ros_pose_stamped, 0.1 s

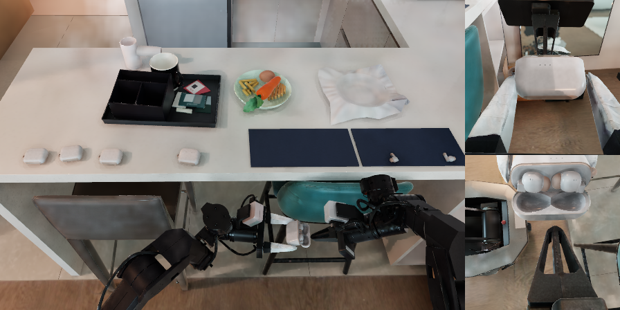R 335 -193 19, 5 77 -64, 100 -7 -1, 0. L 337 -133 30, -7 -100 7, -100 7 2, 60. Camera 1 2 749, 62 1 -79, 4 -100 1
right_pose: {position: {x: 0.3345, y: -0.1926, z: 0.0191}, orientation: {x: -0.665, y: -0.615, z: -0.307, w: 0.291}}
right_gripper: {position: 0.0000}
left_pose: {position: {x: 0.3373, y: -0.1330, z: 0.0303}, orientation: {x: 0.471, y: -0.495, z: 0.493, w: 0.539}}
left_gripper: {position: 0.0595}

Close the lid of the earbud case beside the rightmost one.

right_pose: {position: {x: 0.3327, y: -0.1825, z: 0.0160}, orientation: {x: -0.664, y: -0.613, z: -0.305, w: 0.300}}
left_pose: {position: {x: 0.3372, y: -0.1328, z: 0.0303}, orientation: {x: 0.471, y: -0.494, z: 0.493, w: 0.539}}
left_gripper: {position: 0.0192}
